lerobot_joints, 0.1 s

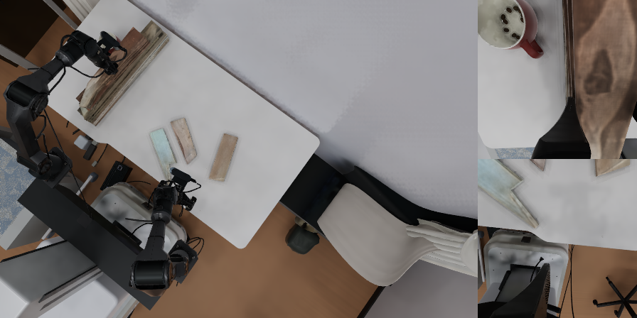R joints 36 91 -42 -2 45 31, 192 -163 195, -1 -2 -100, 15 -99 2, 99. L joints 9 125 -96 2 63 10, 432 369 189, 0 1 -100, -5 -100 -1, 57. Camera 356 -325 1443, 7 5 -100, 59 -81 0
{"right_j1.pos": 36.3, "right_j2.pos": 91.3, "right_j3.pos": -42.2, "right_j4.pos": -2.0, "right_j5.pos": 45.5, "right_j6.pos": 30.9, "right_grip.pos": 99, "left_j1.pos": 9.3, "left_j2.pos": 125.2, "left_j3.pos": -95.9, "left_j4.pos": 1.7, "left_j5.pos": 63.4, "left_j6.pos": 9.6, "left_grip.pos": 57}

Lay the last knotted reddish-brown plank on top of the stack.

{"right_j1.pos": 36.3, "right_j2.pos": 91.3, "right_j3.pos": -42.2, "right_j4.pos": -2.0, "right_j5.pos": 45.5, "right_j6.pos": 30.9, "right_grip.pos": 100, "left_j1.pos": 9.3, "left_j2.pos": 125.5, "left_j3.pos": -94.3, "left_j4.pos": 1.7, "left_j5.pos": 60.6, "left_j6.pos": 9.4, "left_grip.pos": 17}
